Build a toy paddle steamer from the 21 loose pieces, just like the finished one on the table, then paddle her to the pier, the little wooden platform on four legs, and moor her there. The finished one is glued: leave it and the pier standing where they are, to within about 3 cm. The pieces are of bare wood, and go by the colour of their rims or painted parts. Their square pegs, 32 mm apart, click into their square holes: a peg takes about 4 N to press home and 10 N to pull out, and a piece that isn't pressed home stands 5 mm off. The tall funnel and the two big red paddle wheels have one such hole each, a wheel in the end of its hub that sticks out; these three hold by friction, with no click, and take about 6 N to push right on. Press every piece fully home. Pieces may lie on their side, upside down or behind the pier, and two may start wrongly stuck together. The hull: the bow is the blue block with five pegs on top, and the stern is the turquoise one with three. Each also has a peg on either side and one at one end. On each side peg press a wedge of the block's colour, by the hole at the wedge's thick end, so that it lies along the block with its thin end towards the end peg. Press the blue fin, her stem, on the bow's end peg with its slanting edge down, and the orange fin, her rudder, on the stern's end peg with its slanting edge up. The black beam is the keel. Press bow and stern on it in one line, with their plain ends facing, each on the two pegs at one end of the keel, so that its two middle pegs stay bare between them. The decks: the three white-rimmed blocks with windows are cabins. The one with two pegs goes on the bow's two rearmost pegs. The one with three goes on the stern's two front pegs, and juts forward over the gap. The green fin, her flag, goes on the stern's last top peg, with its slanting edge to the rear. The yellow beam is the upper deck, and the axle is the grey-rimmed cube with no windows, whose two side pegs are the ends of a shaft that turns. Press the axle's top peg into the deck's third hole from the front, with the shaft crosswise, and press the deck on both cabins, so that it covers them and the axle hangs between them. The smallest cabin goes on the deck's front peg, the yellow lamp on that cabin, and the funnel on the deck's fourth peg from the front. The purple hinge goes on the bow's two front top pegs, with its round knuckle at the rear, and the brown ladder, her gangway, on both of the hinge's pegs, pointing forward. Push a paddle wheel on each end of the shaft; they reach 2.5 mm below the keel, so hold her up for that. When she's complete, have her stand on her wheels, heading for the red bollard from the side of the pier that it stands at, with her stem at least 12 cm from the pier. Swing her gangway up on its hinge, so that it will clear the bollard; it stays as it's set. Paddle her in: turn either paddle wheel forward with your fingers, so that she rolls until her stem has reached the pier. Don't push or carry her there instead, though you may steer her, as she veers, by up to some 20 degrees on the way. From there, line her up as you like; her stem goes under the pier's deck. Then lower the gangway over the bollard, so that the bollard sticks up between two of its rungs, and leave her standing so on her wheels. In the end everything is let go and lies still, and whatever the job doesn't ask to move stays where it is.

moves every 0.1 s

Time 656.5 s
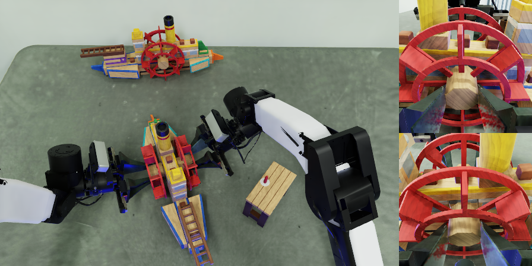C553 R496662343418549470467503594031 L479662337592525531532496405031

R493495496501496500490 L505493501504501499490
R493495495500498502490 L505493501503502500490
R493495495500499504490 L505493501503503501490
R493495495500500503490 L505494501503504500490
R493494495500500501490 L505494502504504499490
